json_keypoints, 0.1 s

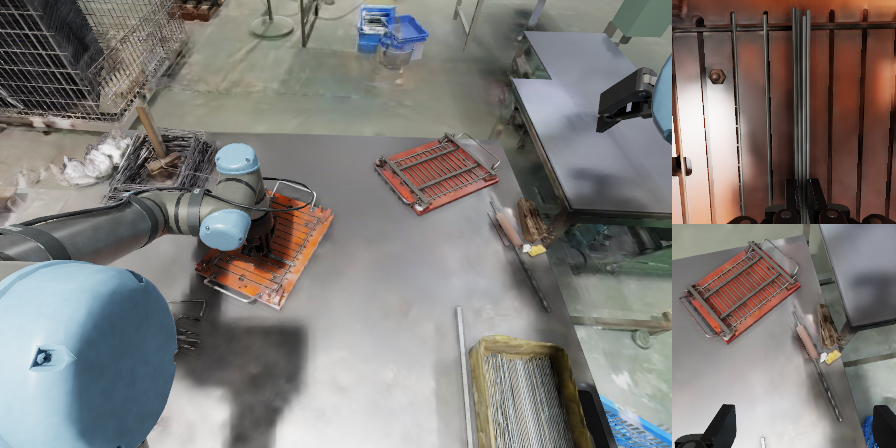R 544 -421 485, 47 -9 -88, -19 -98 0, 88. L 610 159 31, 0 0 -100, 94 -35 0, 9. Camera 159 -50 768, 60 4 -80, 6 -100 0
{"right": {"points": [487.2, -410.7, 590.9, 553.5, -368.2, 485.6, 533.6, -473.9, 485.3]}, "left": {"points": [610.7, 158.0, 150.9, 624.1, 153.4, 30.9, 596.6, 163.7, 31.0]}}

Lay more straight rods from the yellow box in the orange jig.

{"right": {"points": [487.0, -410.6, 590.8, 553.5, -368.2, 485.5, 533.3, -473.9, 485.2]}, "left": {"points": [610.8, 157.5, 151.2, 621.1, 154.3, 31.1, 600.1, 162.2, 31.2]}}
